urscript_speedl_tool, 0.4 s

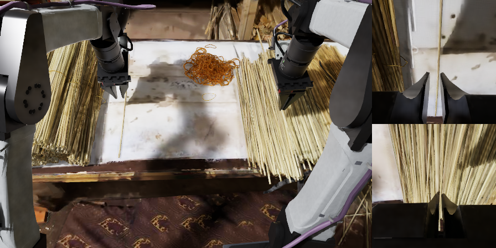R 274 469 444, 7 98 18, 100 -8 5, 4. L -157 513 503, -1 95 32, 100 -1 9, 15. Camera 571, 4 79 62, 100 -6 0

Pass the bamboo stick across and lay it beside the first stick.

speedl(in_tool([-0.071, -0.210, -0.040, 0.88, -0.10, 0.11]), a=5) # right
rq_move(255) # right
speedl(in_tool([-0.016, 0.142, -0.127, -0.57, 0.12, -0.18]), a=5) # left
rq_move(158) # left
